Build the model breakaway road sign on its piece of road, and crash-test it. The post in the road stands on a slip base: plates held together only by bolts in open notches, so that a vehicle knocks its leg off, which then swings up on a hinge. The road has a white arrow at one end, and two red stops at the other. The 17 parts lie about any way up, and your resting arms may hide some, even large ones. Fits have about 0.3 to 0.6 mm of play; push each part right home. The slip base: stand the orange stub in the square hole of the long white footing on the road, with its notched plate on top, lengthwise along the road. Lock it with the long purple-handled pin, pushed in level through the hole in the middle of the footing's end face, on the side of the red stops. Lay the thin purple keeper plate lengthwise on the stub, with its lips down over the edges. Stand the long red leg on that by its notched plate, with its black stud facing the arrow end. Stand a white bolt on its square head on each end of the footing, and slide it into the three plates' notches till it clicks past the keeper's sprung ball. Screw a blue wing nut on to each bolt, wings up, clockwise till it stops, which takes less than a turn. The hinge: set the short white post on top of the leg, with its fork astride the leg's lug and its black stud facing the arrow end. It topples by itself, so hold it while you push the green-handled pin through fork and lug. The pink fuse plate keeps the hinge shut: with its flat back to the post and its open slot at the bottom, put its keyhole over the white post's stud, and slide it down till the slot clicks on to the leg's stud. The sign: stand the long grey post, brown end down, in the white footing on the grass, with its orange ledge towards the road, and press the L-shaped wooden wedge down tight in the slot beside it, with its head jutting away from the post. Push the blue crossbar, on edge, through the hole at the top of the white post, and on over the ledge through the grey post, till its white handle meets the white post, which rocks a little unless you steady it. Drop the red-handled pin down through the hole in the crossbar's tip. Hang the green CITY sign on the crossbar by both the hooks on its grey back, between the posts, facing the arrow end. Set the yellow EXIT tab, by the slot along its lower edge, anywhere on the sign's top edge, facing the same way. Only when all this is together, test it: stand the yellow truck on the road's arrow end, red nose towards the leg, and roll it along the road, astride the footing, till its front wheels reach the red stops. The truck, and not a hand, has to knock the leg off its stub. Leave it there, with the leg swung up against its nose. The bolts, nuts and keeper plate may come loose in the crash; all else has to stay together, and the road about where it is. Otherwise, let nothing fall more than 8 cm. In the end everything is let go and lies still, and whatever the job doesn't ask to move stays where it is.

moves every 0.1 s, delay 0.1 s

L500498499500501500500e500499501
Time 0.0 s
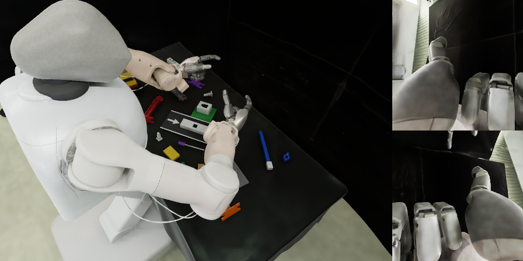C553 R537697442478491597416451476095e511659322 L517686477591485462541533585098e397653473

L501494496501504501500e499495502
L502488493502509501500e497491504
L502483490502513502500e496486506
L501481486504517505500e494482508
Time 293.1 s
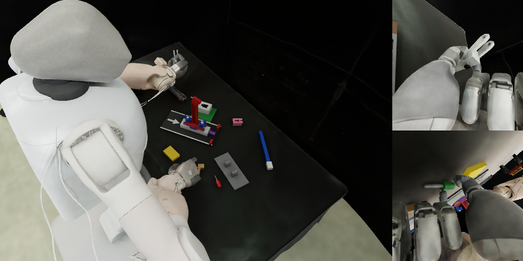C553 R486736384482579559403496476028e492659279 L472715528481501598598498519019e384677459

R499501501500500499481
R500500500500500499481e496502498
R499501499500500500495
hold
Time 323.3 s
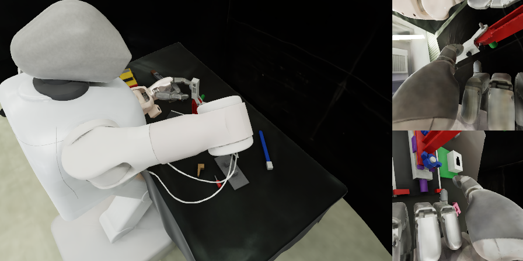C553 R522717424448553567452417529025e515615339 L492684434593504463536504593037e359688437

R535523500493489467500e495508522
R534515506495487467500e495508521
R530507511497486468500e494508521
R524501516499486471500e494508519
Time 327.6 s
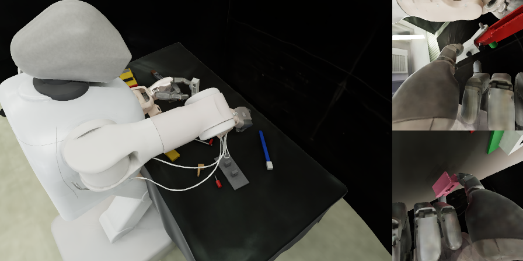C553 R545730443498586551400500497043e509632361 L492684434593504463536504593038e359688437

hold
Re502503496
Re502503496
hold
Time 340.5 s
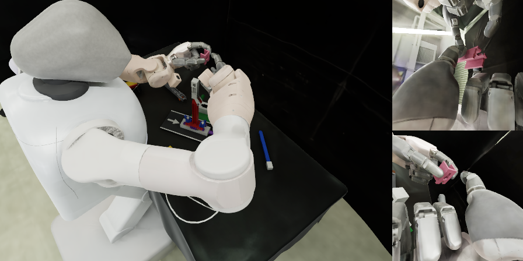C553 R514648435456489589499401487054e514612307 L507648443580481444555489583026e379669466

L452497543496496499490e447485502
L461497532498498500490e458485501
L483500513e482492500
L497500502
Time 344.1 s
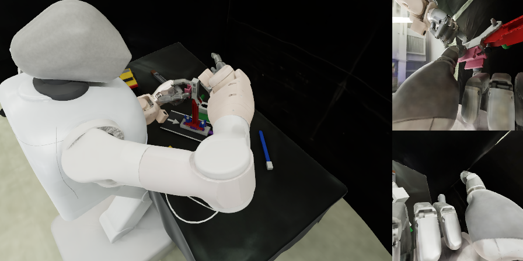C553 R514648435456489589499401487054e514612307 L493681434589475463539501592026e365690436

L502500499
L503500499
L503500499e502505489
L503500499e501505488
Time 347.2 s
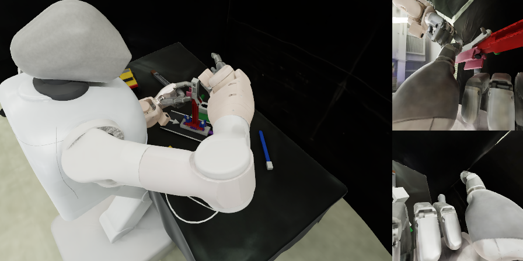C553 R514648435456489589499401487054e514612307 L494685433589475462540501592043e367693429

hold
L498500501
L496501501
L495502501
L495501502
L496501502
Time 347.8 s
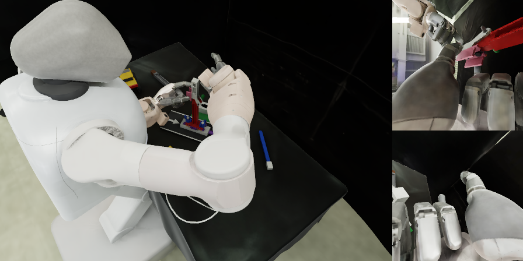C553 R514648435456489589499401487054e514612307 L493686434589475462540501592043e365693429

L496501502
L496501502
L498501501
L498501500e498501493
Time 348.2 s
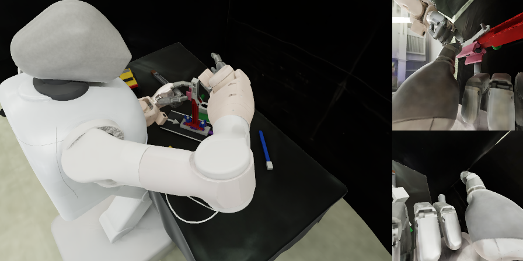C553 R514648435456489589499401487055e514612307 L491686435589475462540501592043e364692429

L497501501e497501493
L497501501
L497501501
L497501501
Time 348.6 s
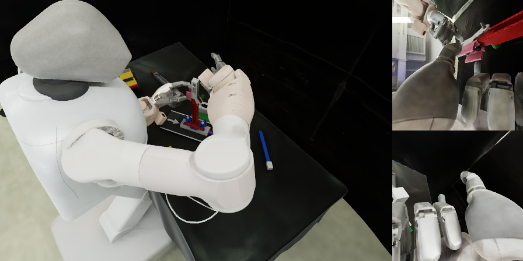C553 R514648435456489589499401487055e514612307 L490686435589475462539501592043e363692428

L497501501
L497501501
L496501502
L496501502
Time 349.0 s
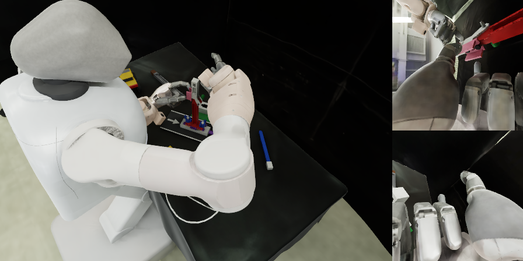C553 R514648435456489589499401487055e514612307 L489687436589475462540501592043e362692428

L498500501e498501493
Le499502493
hold
hold
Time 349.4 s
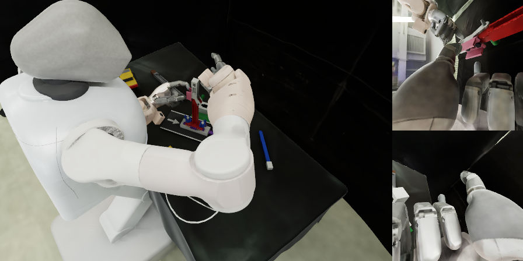C553 R514648435456489589499401487055e514612307 L488687436589475462540501592043e361692427

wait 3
L501502500502501501500e500499502
L502508500507505504500e500497510
L503517502514510507500e500494521
L502526508519513512500e500490530
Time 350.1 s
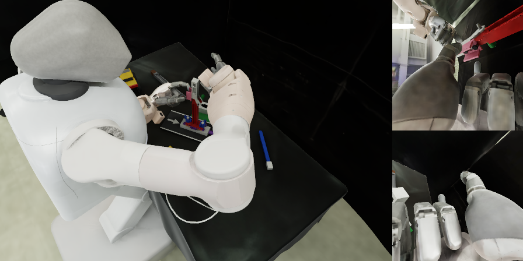C553 R514648435456489589499401487055e514612307 L489690436588482455545496589043e361691430

L499535516524515516500e500485536
L494543529527515521500e500480540
L487547546528513525500e499475541
L478547563529510529500e498471540
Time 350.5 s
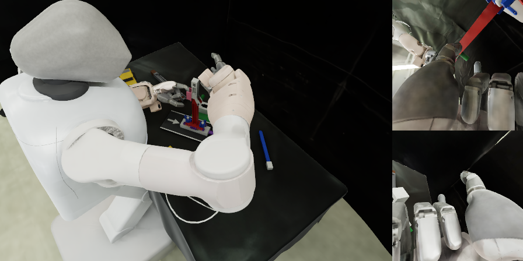C553 R514648435456489589499401487055e514612307 L487706445574525438567482572043e361684445

L468542579529507531500e497468538
L459532590526503531500e496466533
L453520595524498530500e495466528
L451508590521495527500e494469523
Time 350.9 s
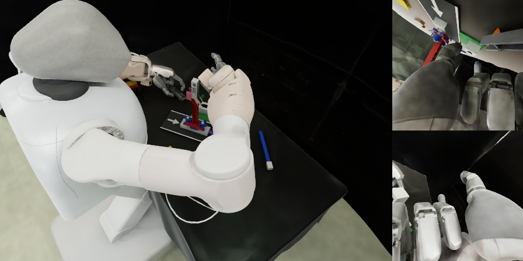C553 R514648435456489589499401487055e514612307 L472723479544577454579490560043e360671460

L454499577516494522500e495474517
L463494559512494517500e496480512
L478495534507496510500e498488506
L492498512502499503500e499496502
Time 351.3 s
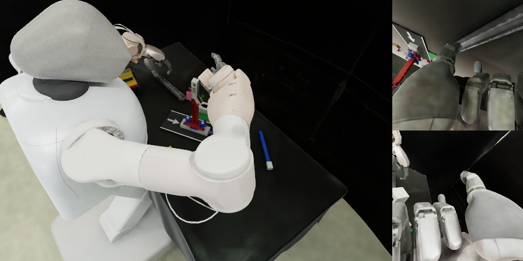C553 R514648435456489589499401487055e514612307 L455723509521595476576500565043e358661467

L498500502
hold
hold
hold
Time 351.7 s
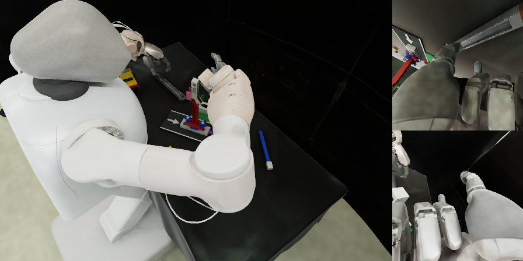C553 R514648435456489589499401487055e514612307 L454723510520595477576500565043e358660467

L501506498500500500491
L502511497500500500491
L503513496
L503513497
L503512497
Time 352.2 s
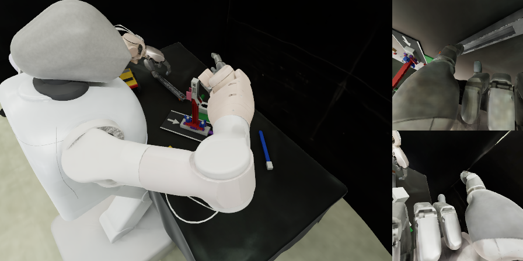C553 R514648435456489589499401487055e514612307 L454727509520595477576500565037e359662466

L503511497
L503511497
L502507498
L501506498
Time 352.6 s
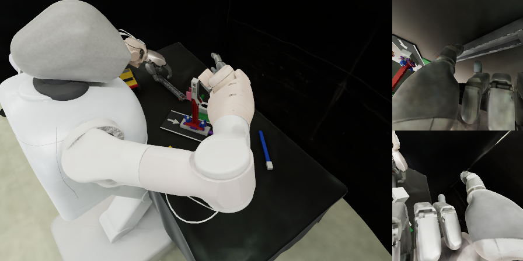C553 R514648435456489589499401487055e514612307 L456732508520595477576500565037e361664466

L501507498
L502507498
L502507498
L502506498
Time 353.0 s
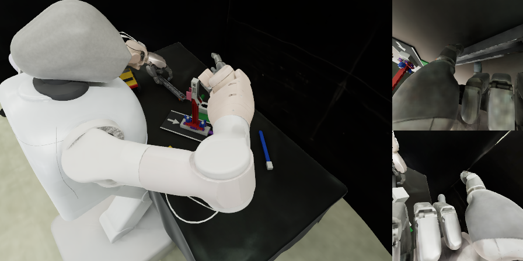C553 R514648435456489589499401487055e514612307 L456734507520595477576500565037e362665465

L501504499
L500501500500500500480
L500500500500500500480
L500500500500500500494
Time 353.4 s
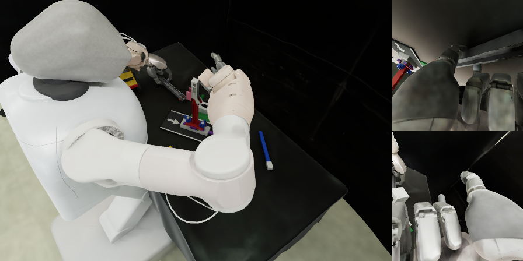C553 R514648435456489589499401487055e514612307 L456736507520595477576500565022e362666465

hold
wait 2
L500500500500500500490
L500499500500500500490
L500498500500500500490
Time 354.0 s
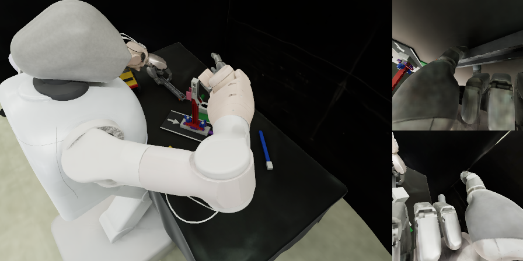C553 R514648435456489589499401487055e514612307 L456736507520595477576500565020e362666465

L500496500
L500491500
L500487500
L500486501
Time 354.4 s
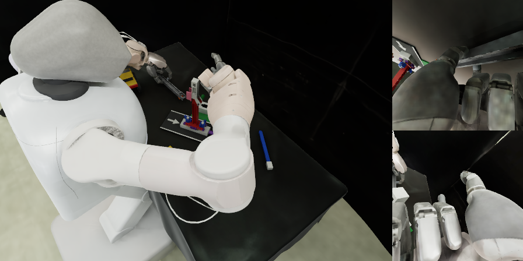C553 R514648435456489589499401487055e514612307 L457733507520595477576500565020e361665465

L500490501
L500496500
hold
hold
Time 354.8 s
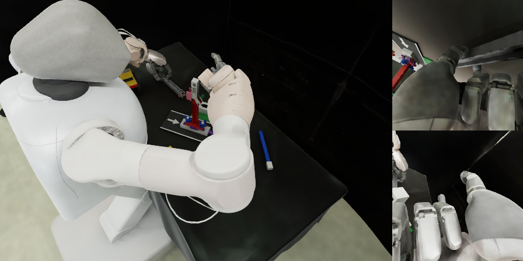C553 R514648435456489589499401487055e514612308 L457730507519595477576500565020e360664466

hold
R503502502501500499500e501502502
R513507508503501495500e503505508
R523513515505502491500e506510515
R529520520507501487500e508517521
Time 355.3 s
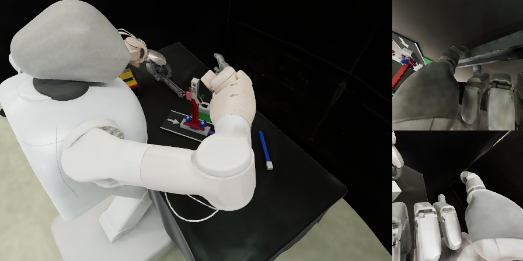C553 R518650437457488590493402484055e515614310 L457730507520595477576500565020e360664466

R532527523509500484500e508523526
R529535524510499484500e507529530
R524543523510498483500e505536531
R515549519510496484500e501540530
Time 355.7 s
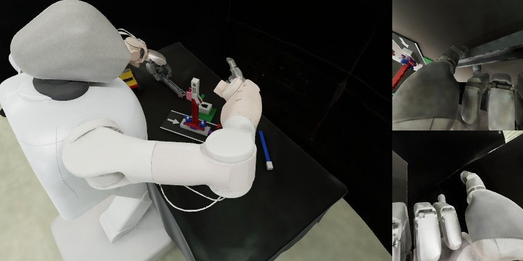C553 R531663447454487588470409470055e518625321 L457730507520595477576500565020e360664466

R506554514509494486500e497543528
R497559508508494488500e493545525
R490559503507494490500e490544521
R484554499505493493500e488540517
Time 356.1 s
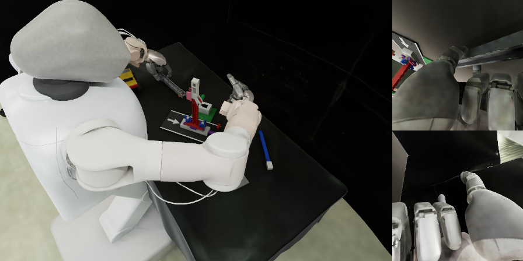C553 R534686452444486582455423456055e516642333 L457730507520595477576500565020e360664466

R483547496503493496500e487534513
R485536495502495497500e489525509
R491521497502498498500e493514505
R496507499e497505502
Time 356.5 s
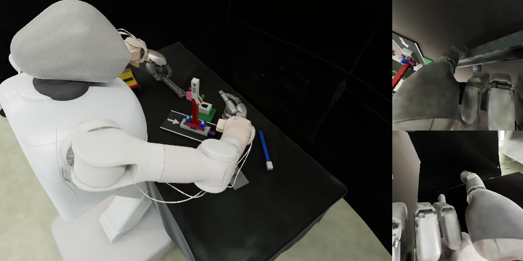C553 R528703450437486576453428448055e512655338 L457730507520595477576500565020e360664466

hold
hold
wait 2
L501499500499500500490e501499501
L504497501495498500490e505497504
